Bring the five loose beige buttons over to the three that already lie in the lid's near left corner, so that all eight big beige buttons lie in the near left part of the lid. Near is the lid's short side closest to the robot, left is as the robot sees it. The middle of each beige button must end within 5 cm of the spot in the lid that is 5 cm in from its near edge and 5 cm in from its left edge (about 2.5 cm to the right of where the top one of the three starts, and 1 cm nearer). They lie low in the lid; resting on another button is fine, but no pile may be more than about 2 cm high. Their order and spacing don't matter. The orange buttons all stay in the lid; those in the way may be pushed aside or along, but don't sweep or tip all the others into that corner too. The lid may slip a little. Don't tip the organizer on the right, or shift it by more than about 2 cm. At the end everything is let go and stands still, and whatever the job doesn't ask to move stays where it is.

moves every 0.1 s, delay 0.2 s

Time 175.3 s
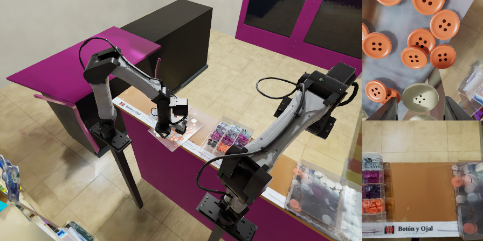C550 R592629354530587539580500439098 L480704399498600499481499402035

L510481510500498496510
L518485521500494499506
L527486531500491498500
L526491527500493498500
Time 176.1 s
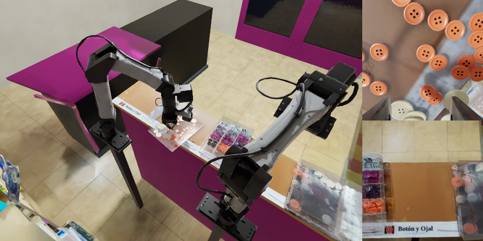C550 R592629354530587539580500439098 L490697410505600500494500400045

L515503520500497501500
L515504519500497501500
L515506521500496501500
L514505519500497501500
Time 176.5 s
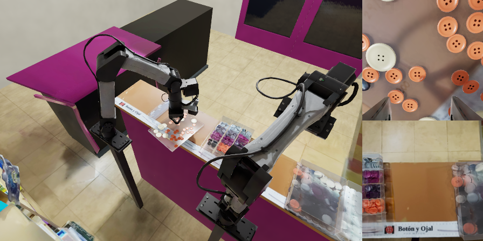C550 R592629354530587539580500439098 L496697417505600501500501400045

L512504516500497501500
L510504513
L508505511
L508507511500498502500
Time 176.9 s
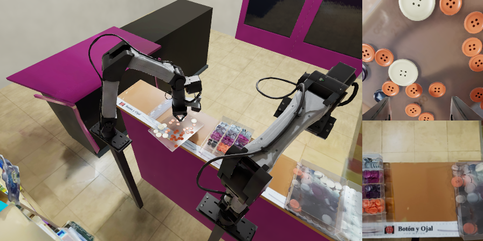C550 R592629354530587539580500439098 L499697421505600501503501400045

L508508511
L508508511500497501500
L507507511
L507505509
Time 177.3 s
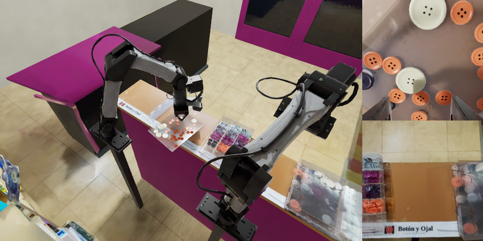C550 R592629354530587539580500439098 L500699423504600501505500400045

L508504508
L507503506
L507503506
L506503506
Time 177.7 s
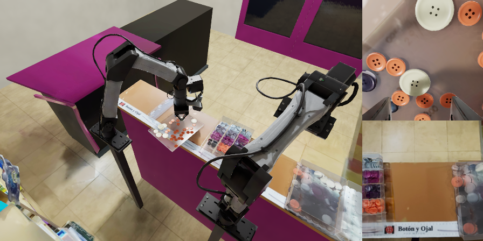C550 R592629354530587539580500439098 L500699423504600501506500400045

L506503506
L506503506
L506503506
L506503506
L505503505
L503502503
L502501501
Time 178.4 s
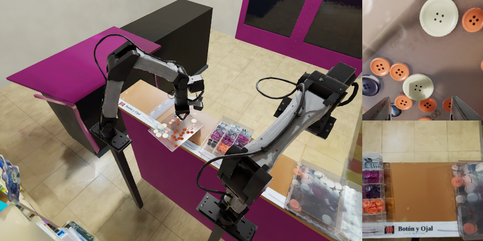C550 R592629354530587539580500439098 L501700424504600501506500400045

hold
hold
L501503501500499501500
L500506501500498502500
L499508501500498502500
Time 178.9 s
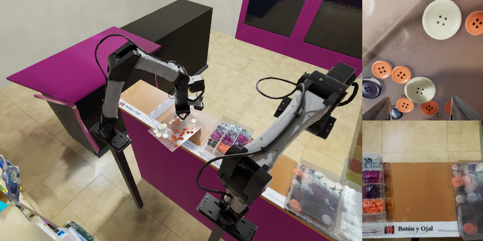C550 R592629354530587539580500439098 L501700425504600501507500400045

L498508501500498503500
L498508501500498503500
L498508501500497503500
L497508501500498503500
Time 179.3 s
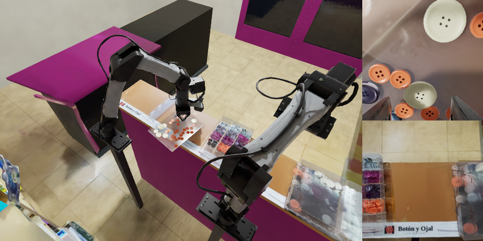C550 R592629354530587539580500439098 L501703425502600500508500400045

L497508501500498503500
L497507500
L497507500499499502500
L497508500499499503500
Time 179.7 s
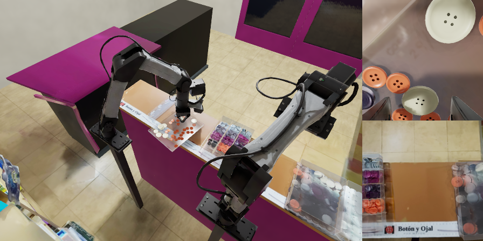C550 R592629354530587539580500439098 L501705425499600500509500400045

L496509500499499503500
L496509499499499503500
L495510499499499503500
L495511499499499504500
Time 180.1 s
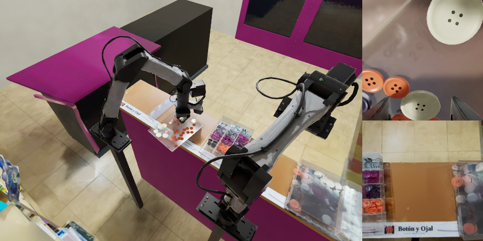C550 R592629354530587539580500439098 L500706425497600499509500400045

L500500500500500500500
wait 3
L500501500500500500495
L499501500500500500495
L499501500500500500492
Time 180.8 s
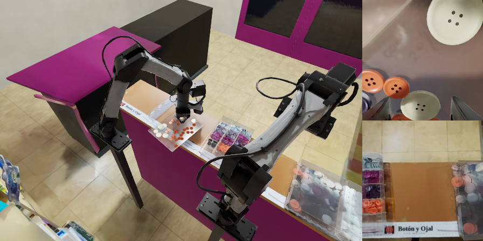C550 R592629354530587539580500439098 L500706425497600499509499400044

L498501500500500501492
L498501500500500501492
L498501500500500501492
L498501500500500501492
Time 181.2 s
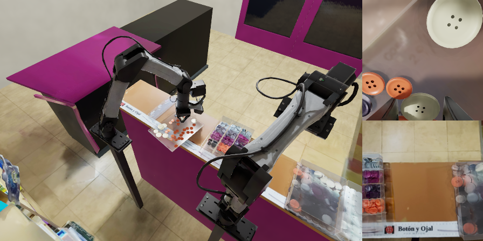C550 R592629354530587539580500439098 L501706425498600499509499400033

L498501500500500501492
L498501500500500501492
L498501500500500501495
L498501500500500501495
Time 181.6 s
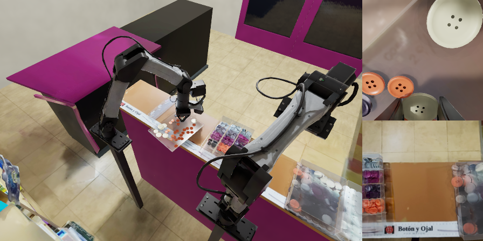C550 R592629354530587539580500439098 L501706425498600499509499400027

L498501500500500501506
L498501500
hold
L502493501501500498500
L504484502502500495500
L501479498502498495500
L497474495501497496500
L489471485501493495500
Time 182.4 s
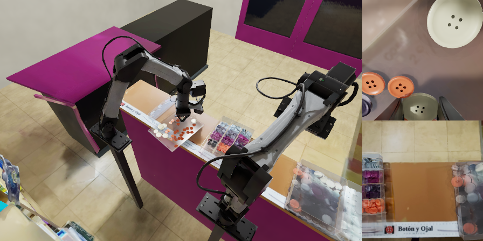C550 R592629354530587539580500439098 L501706425498600500509500400027

L482473476500489495500
L473479469500487496500
L471485464499487497500
L472489467499488498500
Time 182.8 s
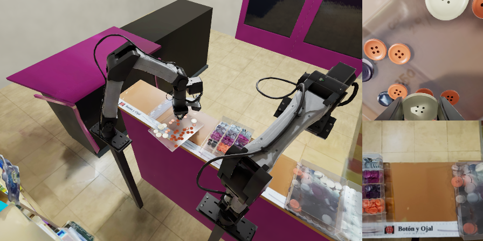C550 R592629354530587539580500439098 L497700422500600501517501401027

L472492467498488498500
L471494466498487497500
L473496468498488497500
L477498471499487496500
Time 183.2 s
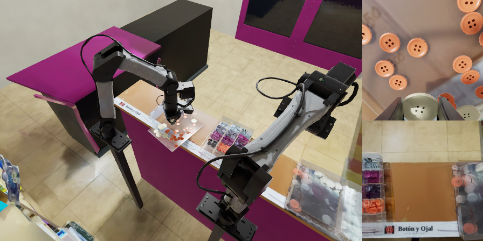C550 R592629354530587539580500439098 L485698411499600500529500404027

L481501475498488496500
L481502477498488497500
L487501483498491498500
L491502486498493497500
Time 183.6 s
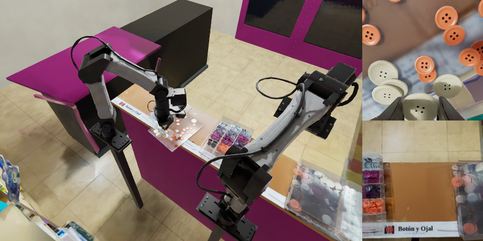C550 R592629354530587539580500439098 L479699404501600500538500407027

L493505488498494497500
L492506488498495498500
L494503490499497498500
L495502492499499499500
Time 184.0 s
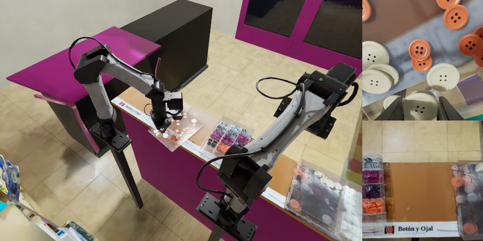C550 R592629354530587539580500439098 L476701401501600500545500411027

L495504493499500500500
L494506493498500501500
L492508494498500503500
L492509494498500503500
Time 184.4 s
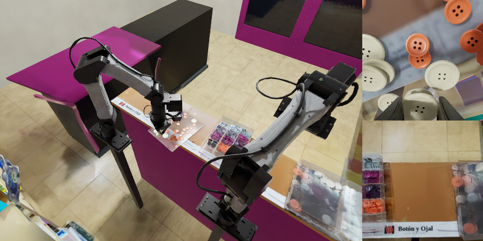C550 R592629354530587539580500439098 L475702401501600500547500412027

L493507494498501503500
L494504494
L495503494
L495502494
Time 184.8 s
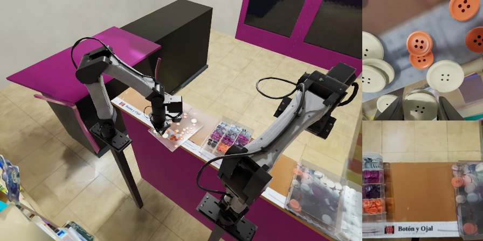C550 R592629354530587539580500439098 L475703401498600500547501412027

L495502494
L495502494
L495503494
L495502494
L496502495
L496502495
L496502495
L496502495
L496502495
L496502495
L498501496
L500500497
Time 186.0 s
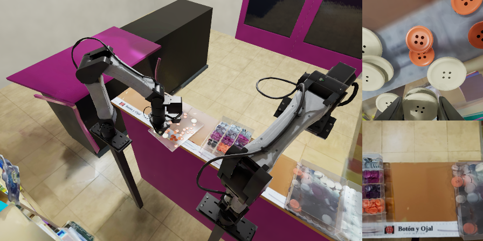C550 R592629354530587539580500439098 L473704400496600500546502411027

L501499498
hold
hold
hold
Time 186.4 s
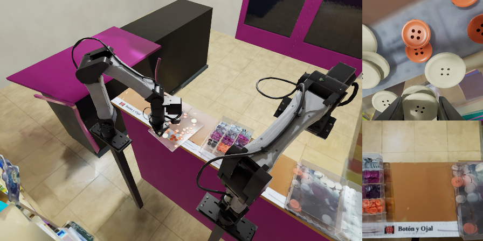C550 R592629354530587539580500439098 L473704399496600499546501411027

hold
hold
hold
hold
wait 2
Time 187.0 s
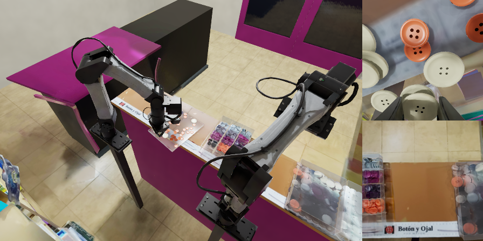C550 R592629354530587539580500439098 L473704399497600499546501411027

hold
L500500501501500499514
L500500501501500499508
hold
hold
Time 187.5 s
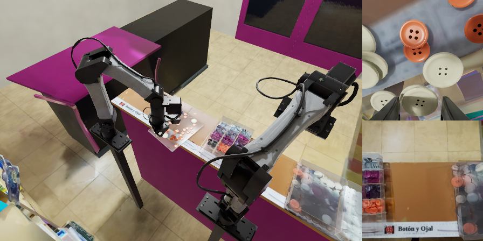C550 R592629354530587539580500439098 L473704399498600499546500411037

hold
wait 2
L504492500500500496500
L508483501500500492500
L511482503500498493510
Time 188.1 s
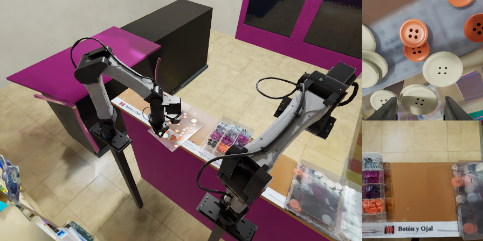C550 R592629354530587539580500439098 L473703399499600499546500411035

L511485505500497497510
L520489511500493500505
L533488516500490499500
L540492522500488500500
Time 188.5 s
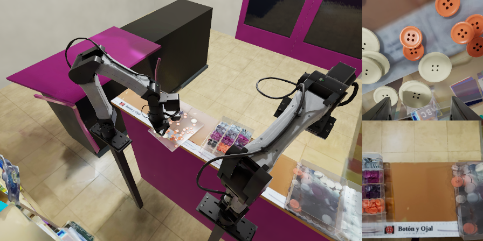C550 R592629354530587539580500439098 L475699399504600499547497412044

L540496524499488501500
L536498523499489501500
L536499523499490501500
L538500524500490501500
